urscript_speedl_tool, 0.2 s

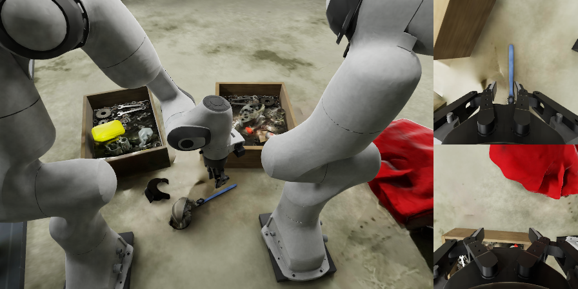R 465 472 804, 0 100 0, 6 0 -100, 85. L -8 712 543, -2 100 4, 51 4 -86, 35. Camera 794, 0 71 71, 100 0 0

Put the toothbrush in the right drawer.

speedl(in_tool([-0.001, 0.000, 0.000, 0.00, -0.01, 0.00]), a=5) # right
rq_move(0) # right
speedl(in_tool([0.000, 0.000, 0.000, 0.00, 0.01, 0.00]), a=5) # left
rq_move(149) # left
